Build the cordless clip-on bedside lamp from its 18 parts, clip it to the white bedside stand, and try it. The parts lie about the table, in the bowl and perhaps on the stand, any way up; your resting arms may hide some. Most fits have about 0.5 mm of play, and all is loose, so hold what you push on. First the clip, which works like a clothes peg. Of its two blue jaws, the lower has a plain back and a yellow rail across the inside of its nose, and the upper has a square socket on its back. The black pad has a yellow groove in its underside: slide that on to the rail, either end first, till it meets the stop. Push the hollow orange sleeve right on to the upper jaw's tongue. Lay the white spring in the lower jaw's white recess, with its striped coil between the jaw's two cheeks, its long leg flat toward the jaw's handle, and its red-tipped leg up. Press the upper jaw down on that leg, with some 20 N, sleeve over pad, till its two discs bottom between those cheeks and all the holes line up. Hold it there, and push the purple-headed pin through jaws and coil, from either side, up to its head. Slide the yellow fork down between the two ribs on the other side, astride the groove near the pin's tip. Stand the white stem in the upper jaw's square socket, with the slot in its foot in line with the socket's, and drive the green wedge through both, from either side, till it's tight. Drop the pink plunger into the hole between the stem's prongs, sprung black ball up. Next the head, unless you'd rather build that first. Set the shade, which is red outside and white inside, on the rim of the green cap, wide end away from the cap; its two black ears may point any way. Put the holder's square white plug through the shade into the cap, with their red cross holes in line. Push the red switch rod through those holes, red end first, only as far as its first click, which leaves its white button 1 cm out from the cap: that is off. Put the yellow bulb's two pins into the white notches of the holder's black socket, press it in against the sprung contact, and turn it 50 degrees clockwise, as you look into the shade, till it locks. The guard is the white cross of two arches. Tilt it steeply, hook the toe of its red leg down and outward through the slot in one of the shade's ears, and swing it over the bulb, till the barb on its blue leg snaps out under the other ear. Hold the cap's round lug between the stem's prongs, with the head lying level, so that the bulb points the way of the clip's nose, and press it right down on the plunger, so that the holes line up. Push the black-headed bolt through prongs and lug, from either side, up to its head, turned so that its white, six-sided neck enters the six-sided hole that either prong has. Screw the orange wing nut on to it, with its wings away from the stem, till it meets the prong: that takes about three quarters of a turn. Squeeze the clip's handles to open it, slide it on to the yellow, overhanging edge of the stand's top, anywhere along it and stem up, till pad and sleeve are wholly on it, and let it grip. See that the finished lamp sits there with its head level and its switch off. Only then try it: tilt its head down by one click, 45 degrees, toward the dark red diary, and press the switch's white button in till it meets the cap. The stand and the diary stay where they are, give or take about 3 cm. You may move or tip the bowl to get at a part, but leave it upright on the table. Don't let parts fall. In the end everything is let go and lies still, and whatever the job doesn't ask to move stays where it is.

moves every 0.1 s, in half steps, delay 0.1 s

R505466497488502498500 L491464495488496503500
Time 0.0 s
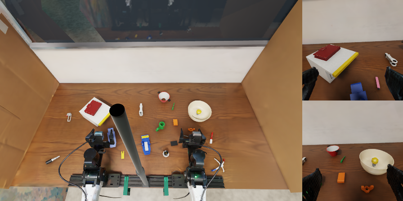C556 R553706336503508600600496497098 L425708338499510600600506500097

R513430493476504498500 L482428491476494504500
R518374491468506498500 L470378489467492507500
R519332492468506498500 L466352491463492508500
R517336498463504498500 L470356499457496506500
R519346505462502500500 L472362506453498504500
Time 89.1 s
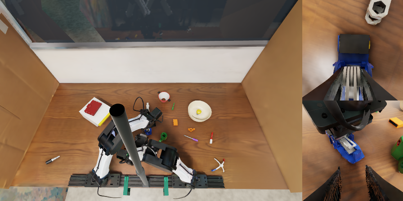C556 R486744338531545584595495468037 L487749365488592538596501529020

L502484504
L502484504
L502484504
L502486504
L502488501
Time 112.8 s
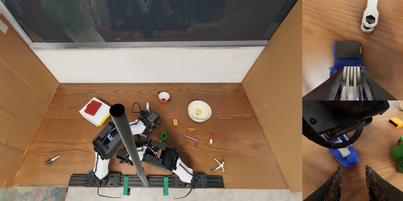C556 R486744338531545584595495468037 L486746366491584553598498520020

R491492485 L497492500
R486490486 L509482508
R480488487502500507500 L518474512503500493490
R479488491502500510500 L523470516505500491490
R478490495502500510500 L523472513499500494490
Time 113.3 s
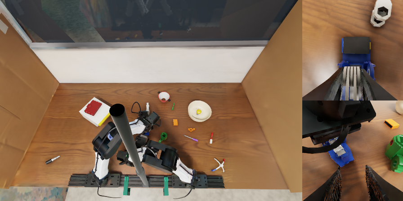C556 R487743336533545583594492467037 L482747363486586549598504521020

R481492498502500507500 L521474509493500497490
R481492498502500507500 L522476510490498500490
R483494499502498507500 L521484509487498500490
R484496497501498506500 L524492512493498497490
R488496498 L524492514498498493490
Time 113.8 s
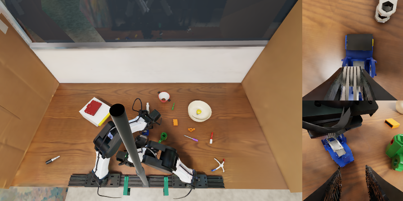C556 R486743335532545583594493467037 L481745362481590540597512520020

R490496500 L524490514502498491490
R493498499 L524488514503498493490
L523488513503498493490
L522488515503498493490
L520492511503498493490
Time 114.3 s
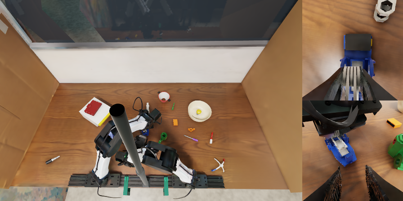C556 R485742335531545584595495468037 L482745363482590540597510520020

L512496504
L507500503
L506500502
L504498501
L504498501
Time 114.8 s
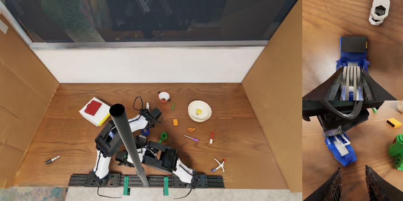C556 R485742335531545584595495468037 L483745363483590540597509521020

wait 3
R498496490 L498506499503504500490
R494492485 L496512499503506500490
R492490481 L489518491500508503490
R494492485 L481520482496508505490
R498496490 L484520482496508505490
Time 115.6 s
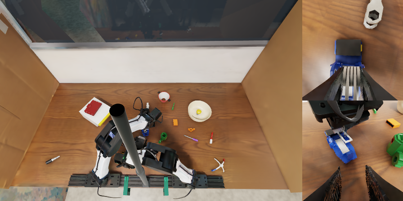C556 R484741333531545584595494469037 L485746365486589543598505520020

R500500497 L487520484496506505490
L485524483495506506490
L485530480494504508490
R503502500 L483530479494504508490
R503502500 L482530478492504507490
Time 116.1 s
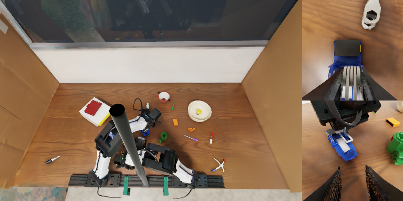C556 R483740332530545584595496468037 L486746366488588545598503519020

R503502500 L479530478491504508490
L480530477491504508490
L480530477491504508490
L480530477491504508490
L480530477491504508490
L480530477491504508490
L479530475490504510490
L494476501500502500490
L510422526509500492490
L497418513503500497490
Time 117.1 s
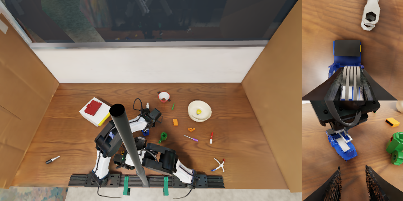C556 R483740332531545584595496468037 L486745366488589545598504519020

L483424502494502501490
L473478479489504507490
L481524472491504508490
L490536474494504508490
L489540476495504509490
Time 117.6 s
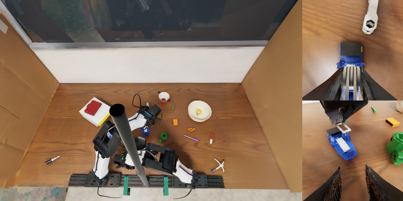C556 R483740332531545584595496468037 L484740366487590542598505520020

L489530481497502507490
L489524481497502507490
L488518483497502507490
L490516484497502507490
L488518483497502507490
L488518483497502507490
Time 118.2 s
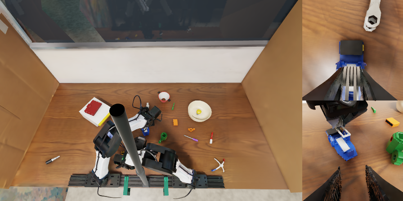C556 R483741332531545584595495468037 L484742365486590542598506519020

L490512487498502506490
L494506495
hold
hold
hold
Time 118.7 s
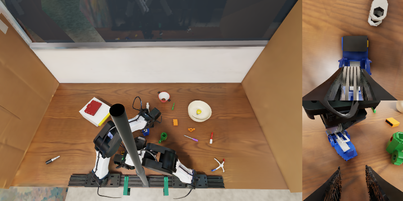C556 R483741332531545584595495468037 L483744364484590541598509519020

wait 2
L502506501
L503514500
L503522500
L500524497
L500522497
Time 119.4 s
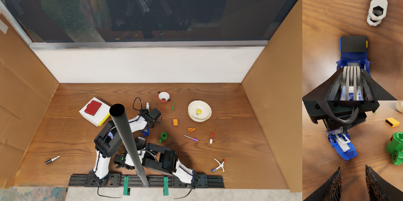C556 R483741332531545584595495468037 L483746364485590542598508518020

L498518499
L500518500
L498520499
L498514499
L500508497
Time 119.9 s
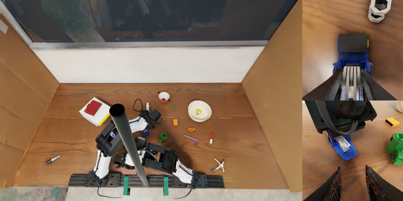C556 R483741332531545584595495468037 L483750364485590541598508518020

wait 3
L496506502
L495508503
L493512502
L493514502
L492510501
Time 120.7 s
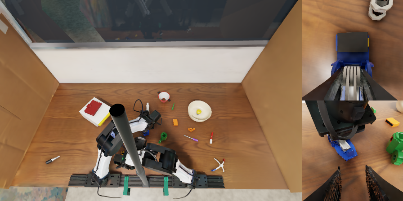C556 R483741332531545584595495468037 L484751364485590542598508518020

L493506502
L493504502
L493504502
L493504502
L493504502
L494504501
L497504500
L498504499
L498504499
L498504499
hold
hold
hold
L498504499
L498504499
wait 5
L499500502
L501500506502500501490
L502500507
L501502508
L501502508
L501502508
L501502508
L501502508
L501502508
L501502508
L501502508
L501502508
L502498510
L502494510
L502494510
L502494510
L502494510
L502494510
L504494508
L504494508
L504494508
L504494508
L504494508
L504494508
L504494508
L504494508
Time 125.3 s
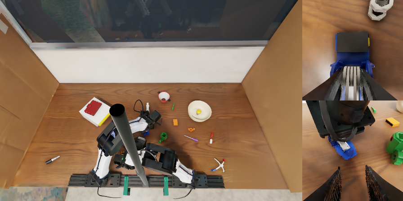C556 R483741332531545584595495468037 L484751364484589542598509517020

L503492505
L503490503503502500490
L503490503
L502490504
L500490503
L503490503
L502492501
L503490503
L502492501
L502492501
L502492501
L502492501
L502492501
L502492501
L502492501
L502492501
L500492503
L500492503
L502492501
L502494501
L503492503
L503494503
L503494503
L503494503
L503494503
L503496503
L502496501
L502498501
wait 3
L502504501
L500510500500498500490
L500506500
L500504503501498498490
L500504503
hold
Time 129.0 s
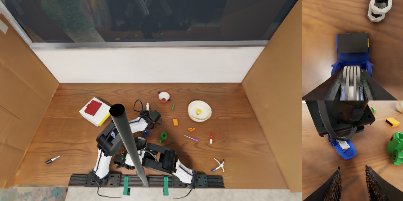C556 R483741332531545584595495468037 L484750365485589543598509517020

hold
hold
L498504499
L498504499
L497504497
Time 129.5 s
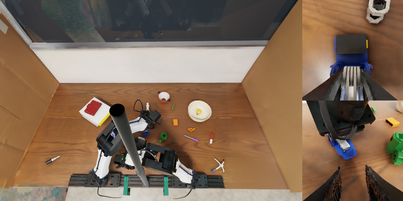C556 R483741332531545584595495468037 L484750365485589544598508517020

L497504497
L497504497
L498504499
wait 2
L498504499
L498508499
L497508497
L497506497
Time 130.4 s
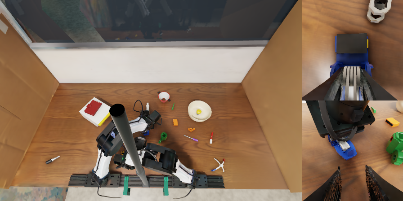C556 R483741332531545584595495468037 L484751365485589544598508517020

L498506499
L500504500
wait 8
L502502501
L503502503
L503502503
hold
hold
hold
hold
hold
hold
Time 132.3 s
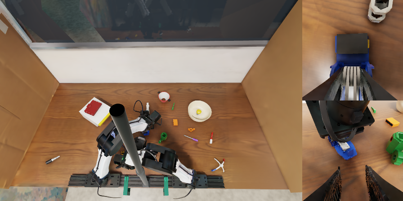C556 R483741332531545584595495468037 L484751365485588544598508518020

hold
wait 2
L500502497498498499490
L500502497500496497490
hold
hold
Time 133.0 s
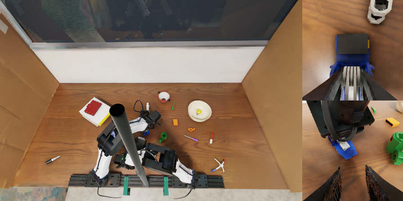C556 R483741332531545584595495468037 L484751365485588544598508519020

hold
hold
L500502497500500500507
hold
hold
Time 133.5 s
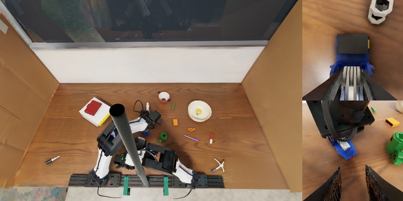C556 R483741332531545584595495468037 L484751365485588544598507520020

hold
hold
L498502499500500500509
hold
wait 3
L498502499500500500514
